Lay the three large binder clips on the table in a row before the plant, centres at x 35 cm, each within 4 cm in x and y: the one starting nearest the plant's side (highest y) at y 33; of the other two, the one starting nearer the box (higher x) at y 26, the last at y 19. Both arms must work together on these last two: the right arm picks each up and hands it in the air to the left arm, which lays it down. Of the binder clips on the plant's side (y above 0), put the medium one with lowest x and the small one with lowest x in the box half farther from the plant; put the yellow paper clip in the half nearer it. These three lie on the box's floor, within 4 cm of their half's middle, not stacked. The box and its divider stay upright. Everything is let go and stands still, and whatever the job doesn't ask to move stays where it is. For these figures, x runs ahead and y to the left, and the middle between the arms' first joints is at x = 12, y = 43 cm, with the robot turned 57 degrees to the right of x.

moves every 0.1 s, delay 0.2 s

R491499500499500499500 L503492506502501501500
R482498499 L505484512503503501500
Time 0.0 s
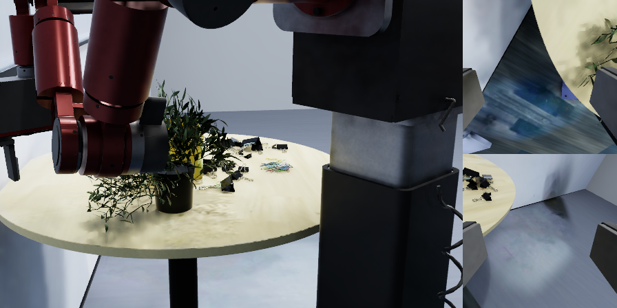C516 R599570601441535573567472568078e683541498 L422571473501600500577499563078e448549437

R460494498497499499500 L510468525506506502500
R444492498494499497500e486540566 L515454536510509504500
R435485497494497497500e467546578 L519449543512510505500
R434483497494496496500 L522449544512510504500
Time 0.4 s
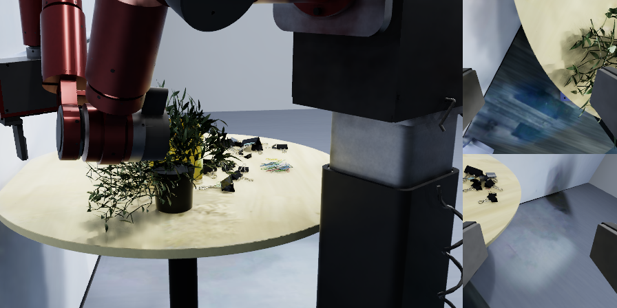C516 R588570601443542571567474569078e678548507 L426561480499600507581497558078e449545444

R434478493490497495500 L527455546512511505500
R435473490487497494500 L531461547512511506500
R435467487483496493500e383499559 L538469548512512505500
R437464485480497492500e383476560 L542475550512512505500
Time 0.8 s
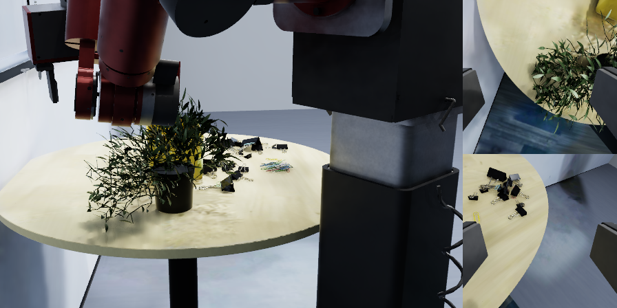C516 R566567599446556563563477574078e656564531 L434543496494597522589494546078e451536457

R440460487482497492500 L545480550512512506500
R443463484481496491500 L547483550513512506500
R458473488486497494500e444457526 L547485548512511506500
R473480492492498497500e473470524 L545486546511511506500
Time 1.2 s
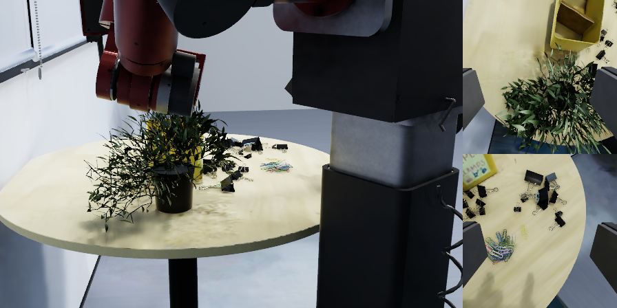C516 R538554591455581537556493583078e606555553 L454531521492589544596496526078e459530467

R490491499497500498500 L532490533508508504500
R497496501 L519494520505505502500
L509497509
Re503499509 L502500501
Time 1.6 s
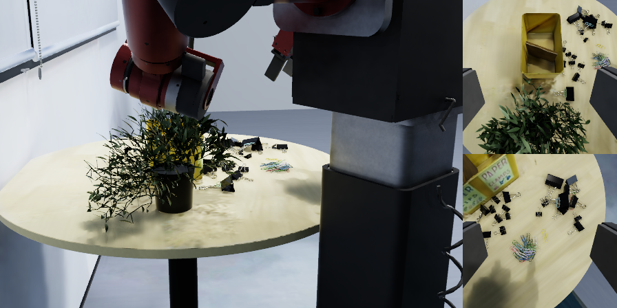C516 R528548589458587527554500584078e593543560 L470526537493581558599499513078e465529470

Re503499509
R501500502
hold
hold
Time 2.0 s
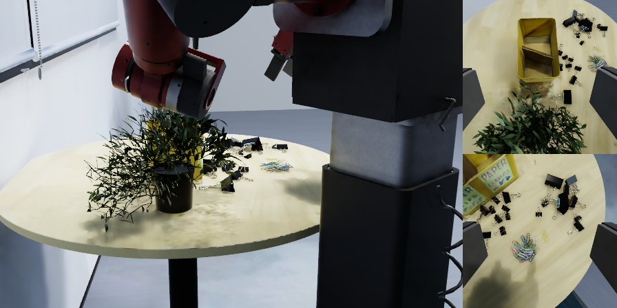C516 R528548589458587527554500584078e593543562 L472525538493581559599500512078e465529470

hold
hold
hold
hold
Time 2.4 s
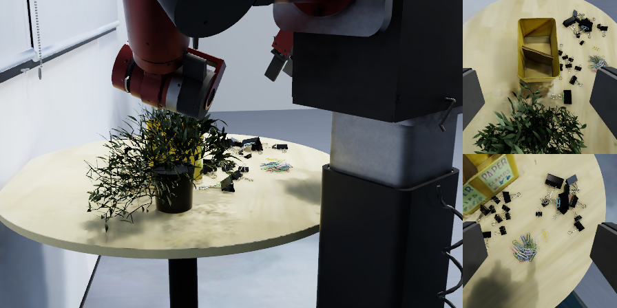C516 R528548589458587527554500584078e593543562 L471525538493581559599500512078e465529470

hold
R496507503499498498460
R492514505497497496460
R484528510494495492460
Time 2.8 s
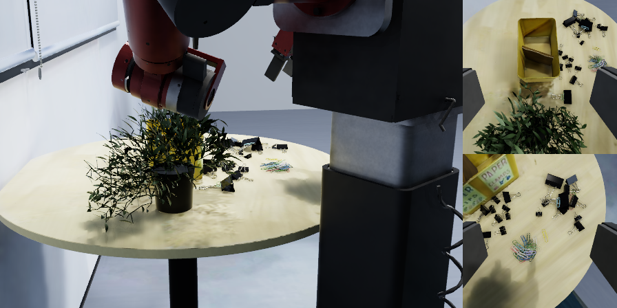C516 R528548589458587526554500584069e593543563 L471525538493581559599500512078e465529470

R477540514492492489476e500486526
R476545517491491488489e497479529
R478547522492492487500
R488548514493494486500
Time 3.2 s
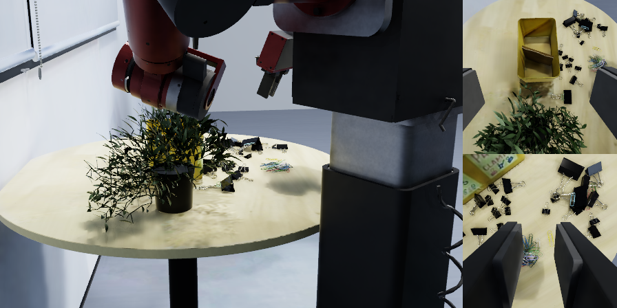C516 R519562592467594513545503589022e592538568 L471525538493581559599500512078e465529470

R498547507494495486500
R511546499497496486500e493483507
R524544499500499485500
R520534498500499489500
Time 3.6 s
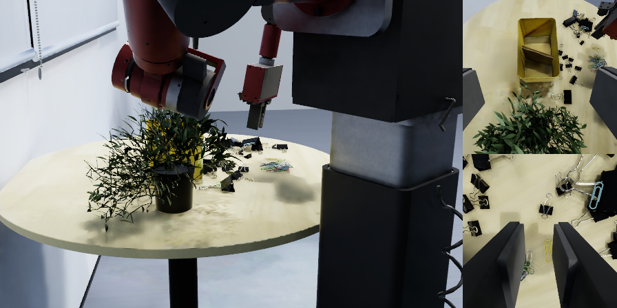C516 R516583596486599500537505593020e587529573 L471525538493581559599500512078e465529470

R513521498500499493500
R508509501501500497500
R502502501
hold
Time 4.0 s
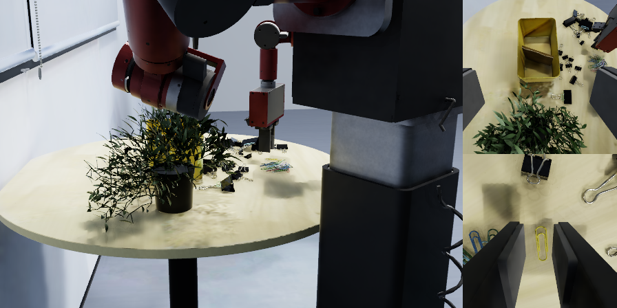C516 R522595595500600500536500593020e587526574 L471525538493581559599500512078e465529470

hold
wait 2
R500503500
R500507499
R500511499
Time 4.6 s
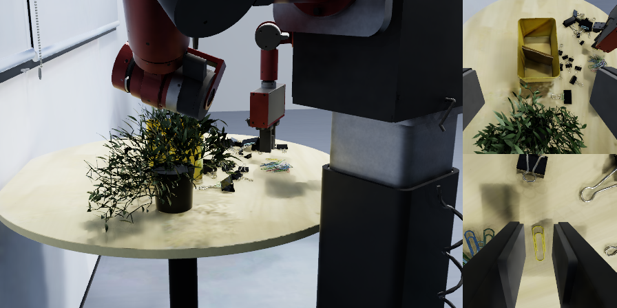C516 R523596596500600500536500593020e587526574 L471525538493581559599500512078e465529470

R500514499499499500500
R501510500e499493505
R502505505
R500502501
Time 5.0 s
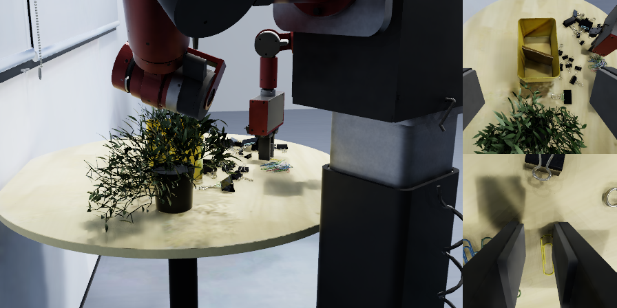C516 R522600594499600498535502593020e587526574 L471525538493581559599500512078e465529470

R501501502
R500501501501500500486
R500500500501500500486
hold
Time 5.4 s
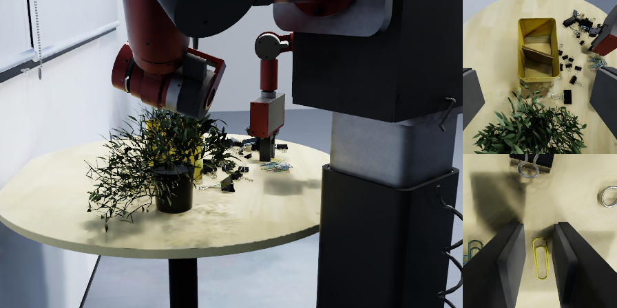C516 R523602595500600499535501593020e587525575 L471525538493581559599500512078e465529470

hold
hold
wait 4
R500493500 L505506504501500500460
R500486500 L510512508502501500460
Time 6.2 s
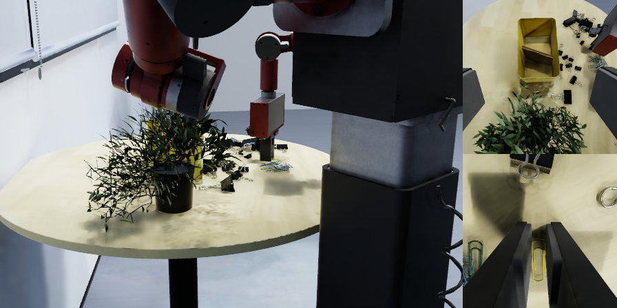C516 R523602595500600500535500594010e587525575 L471525538493581559599500512078e465529470

R499484498500515500490 L521525514503503500461
R499484495500530500490 L530536521505504500479
R499485492500536500504 L534542523506504500492
R499487491500541500500 L535544523506504500500
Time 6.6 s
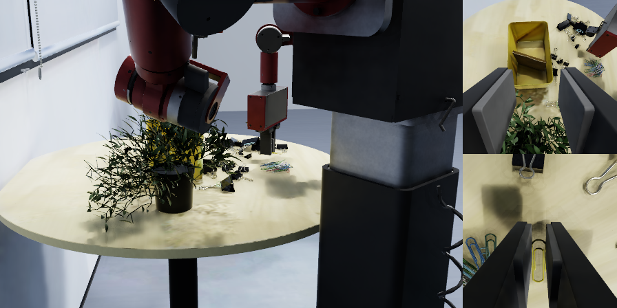C516 R523596594500600500551500586009e588524577 L478532544495577563600499509028e468535467

R499489491500542501490 L535545522506505500500e527530479
R499489490500541501490e500510492 L535545522506505500500e532529478
R500489490500540500504e498510489 L538545523507505499500
R498490487499539501500 L536545523507505500500
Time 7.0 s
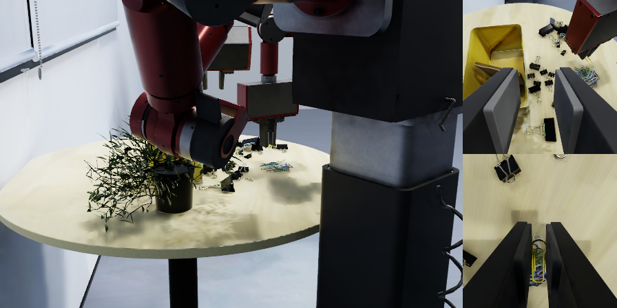C516 R523591591500600501592500539009e588525577 L493550555499570572600499502024e475547459

R499493492499527501490 L534546522507505500500e529517481
R500496495499516500490 L535545522507506500500e535514483
R500498498500507500504 L536544520506505499500
L533542520507505499500
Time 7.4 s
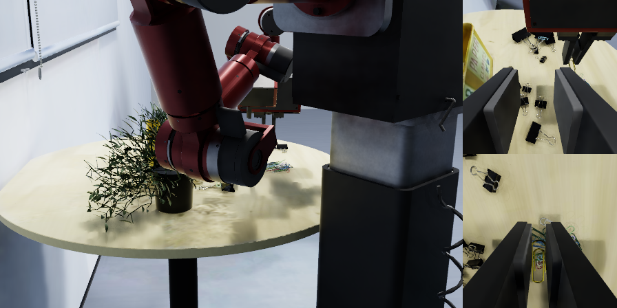C516 R523587588500600500600500490009e588528574 L508568565505560580600500493024e485554451

R500500500500500500490e498503494 L523530515505504500500
Re497503493 L514520508502502500500e522499498
R499500497499500500504 L507508504e518500497
L503503500
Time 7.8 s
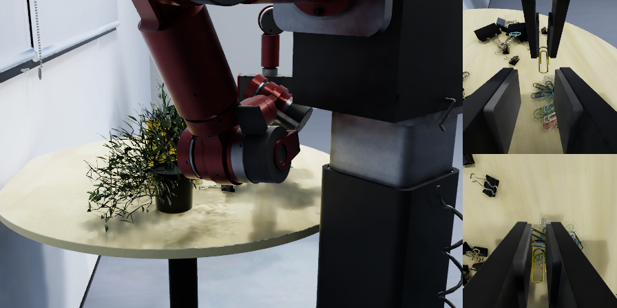C516 R523587588500600501599500487009e587528573 L519582572511553584599500487024e492556449

R500500501501500500490
hold
R500500499500500500504
hold
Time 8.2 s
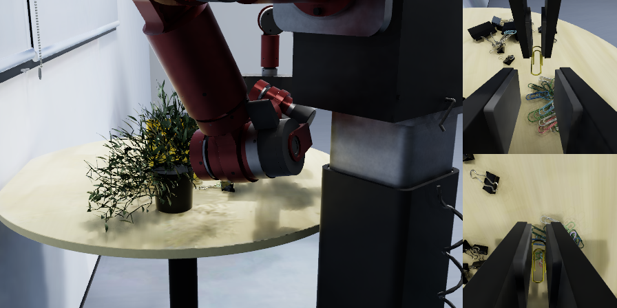C516 R523587588500600500599500487009e587529573 L521584573512552584599500486024e496556448

R500500500500500500490
hold
R500500500500500500504 L500502503
L500504506501501500500
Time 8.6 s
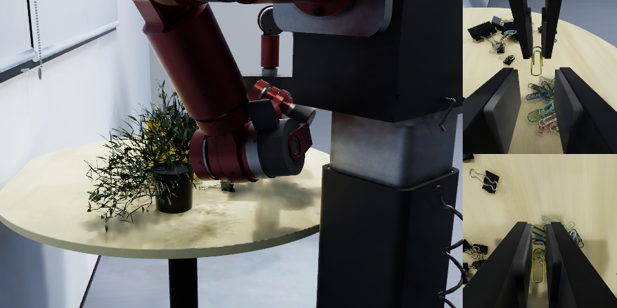C516 R523587588500600500599500487009e587529572 L521584573512552584599500486024e496556449

R500500500500500500490 L501507511502501500500
L501510515503501500500
R500500500500500500504e500500500 L500506510e500495507
L500504507
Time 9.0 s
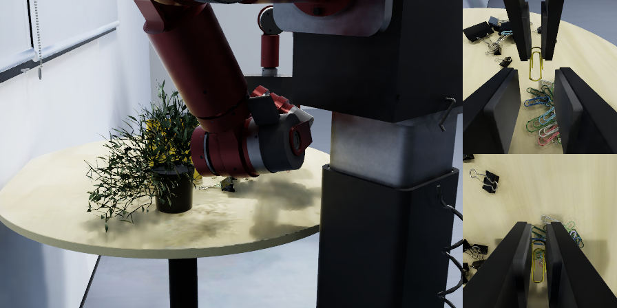C516 R523587588500600500599500487010e587529572 L522586577513550585599500485024e496554450

R500500500500500500490e500500500 L500503505e496496506
L501503507
R500500500500500500504 L500503506
Re500500500 L500500503e496498503
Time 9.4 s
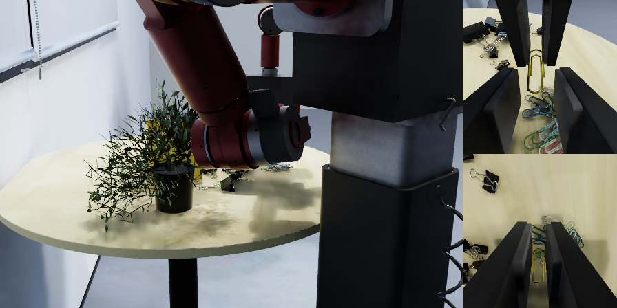C516 R523587588500600500599500487010e587529572 L522589580513550586599500485024e496552453

R500500500500500500490 L500501502
L500501501500501500483
R500500500500500500504 L500500500500500499483
hold
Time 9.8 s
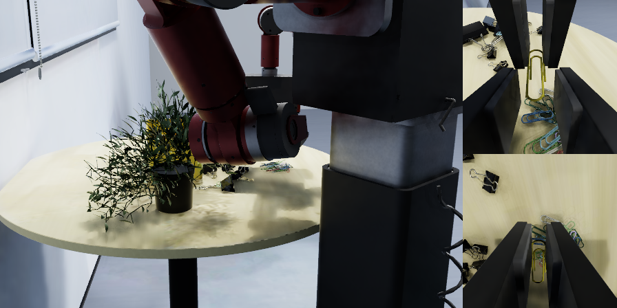C516 R523587588500600500599500487010e587529572 L522589581513550586599500485024e495551455

R500500500500500500490
hold
R500500500500500500504
hold
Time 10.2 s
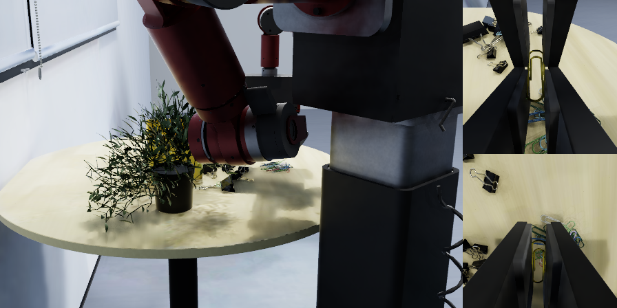C516 R523587587500600500599500487010e587529572 L522589581514549586599499485010e495551455

R500500500500500500490
hold
R500500500500500500504
R500500500500500500514
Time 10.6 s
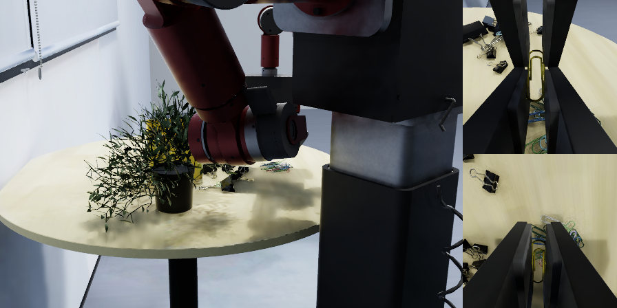C516 R523587587500600500599500487010e587529572 L522589581514549586599499485010e495551455

R500500500500500500512
hold
hold
hold
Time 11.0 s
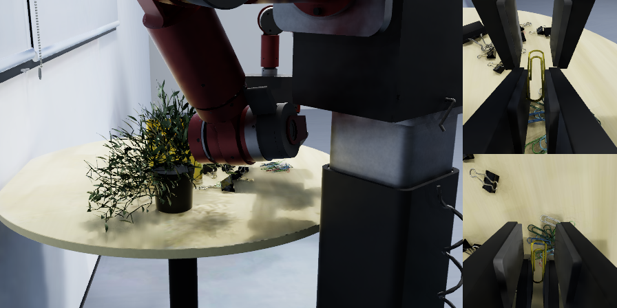C516 R523587587500600500599500487022e587529572 L522589581514549586599499485010e495551455

hold
R501500510
R502500519
R504498528504492503538 L493494499498499502500
R506496533508483505538 L486489497495498503500
R507496528512473508522 L473478494490496505500
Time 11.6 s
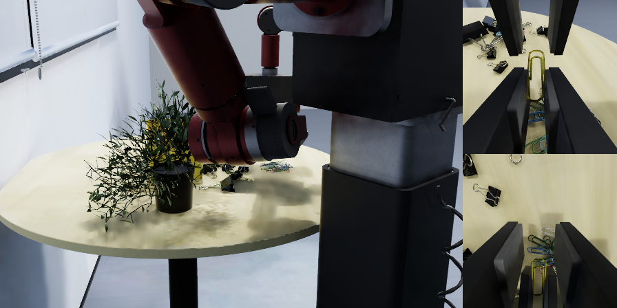C516 R523587593499600501599501490030e589529574 L521589581513550585599500485010e494551455

R506495521516466511500 L461468492485494506500
R508497518516465511500e543532508 L456462491484493507500e492479523
R509497518516465510500e545528507 L454461490483493507500e493472527
R507496516515467511500 L454467486481493502500
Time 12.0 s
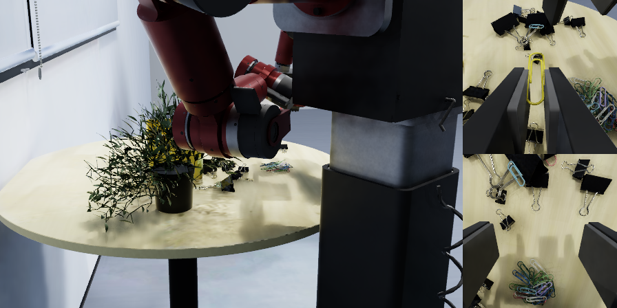C516 R524584602484597515595512528060e599535581 L510582578504564577600504491010e489548459

R508496517515468510500 L451471483479493500500
R508498513511477506500 L451479479477493497500
R507500509507487504500 L451484476477493494500e466449524
R503500504503494502500 L458495479480494494500e465454517
